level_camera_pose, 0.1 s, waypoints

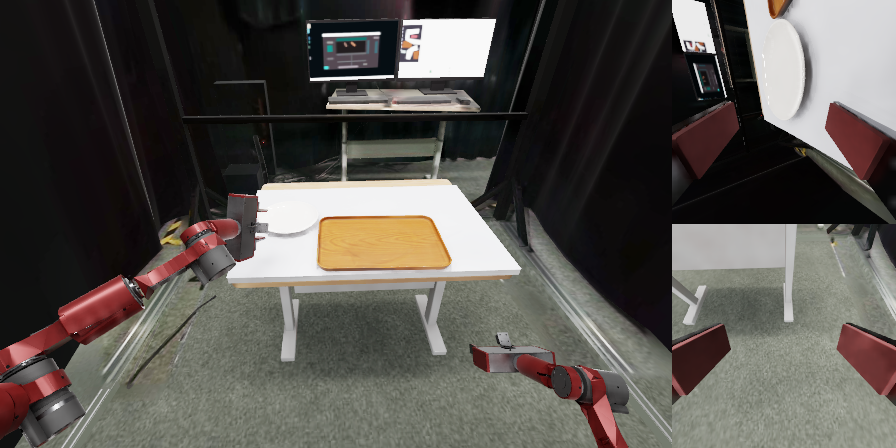R 413 779 539, -2 69 72, 100 1 2, 92. L -219 498 748, 20 49 85, -11 87 -48, 72. Base. Camera 588, -1 56 83, 100 1 0
R603695385498569572600501502092 L445625437520549585489587452072 B500500500

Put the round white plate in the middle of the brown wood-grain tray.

L445624437520550585489587452071 B509492500
